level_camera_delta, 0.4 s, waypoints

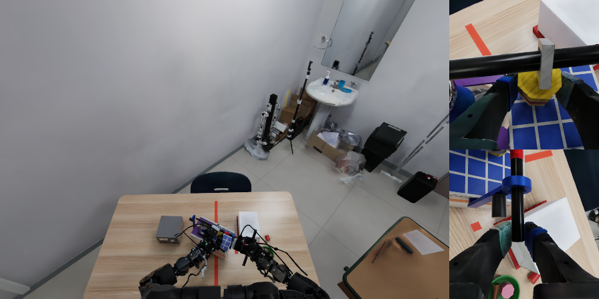R 100 1024 373, -40 66 64, 36 -53 77, 11. L -14 1064 426, 48 49 73, 83 1 -55, 34. Camera 1222, 1 71 70, 100 -2 0

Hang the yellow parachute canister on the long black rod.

R491500505499501501489 L500500500500500500466
